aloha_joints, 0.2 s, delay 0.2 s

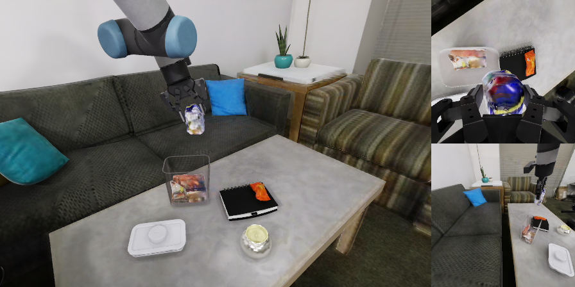R joints -171 -31 80 -147 -106 -38, 734 179 331, 18 -26 -95, 68 -66 31, 54. Camera 303 -309 576, 65 59 -48, 67 -74 -2
[-2.988, -0.543, 1.402, -2.573, -1.855, -0.656, 0.64]

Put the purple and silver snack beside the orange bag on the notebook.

[-3.032, -0.447, 1.337, -2.619, -1.848, -0.709, 0.64]
